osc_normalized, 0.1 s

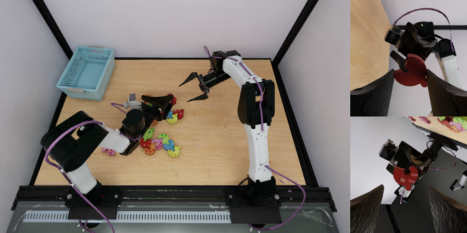R 388 -49 175, -24 87 -43, -74 -45 -50, 69. L 346 19 176, 88 -47 -2, 2 -1 100, 49. Camera -119 -3 849, 50 0 -86, 0 -100 0

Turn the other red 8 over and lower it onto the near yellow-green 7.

[0.000, 0.000, 0.000, 0.000, 0.000, 0.000, -0.52, -0.002, -0.003, 0.001, 0.000, 0.000, 0.000, 0.19]
